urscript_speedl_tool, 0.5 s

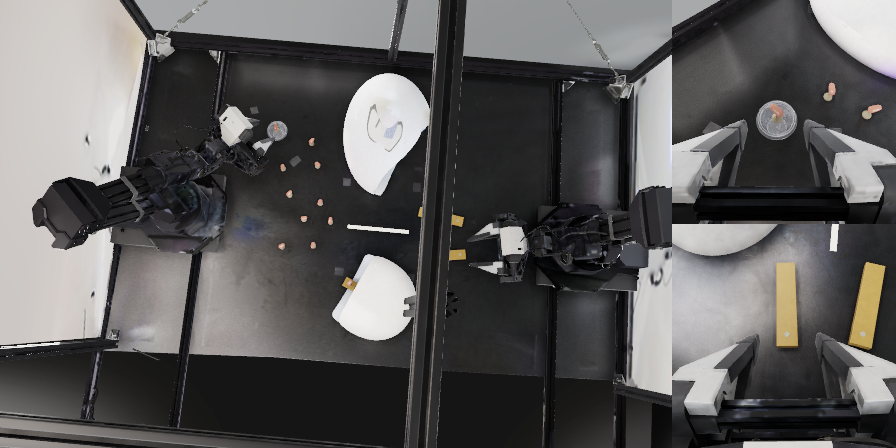R 300 1441 148, -79 61 -5, -6 0 100, 50. L -182 1390 422, 58 63 51, 66 0 -75, 47. Camera 1488, -1 99 15, 100 1 0

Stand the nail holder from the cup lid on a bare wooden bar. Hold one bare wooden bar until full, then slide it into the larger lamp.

speedl(in_tool([-0.022, -0.001, 0.040, -0.01, 0.01, -0.04]), a=5) # right
rq_move(68) # right
speedl(in_tool([-0.007, 0.000, 0.052, 0.00, -0.02, -0.02]), a=5) # left
rq_move(143) # left
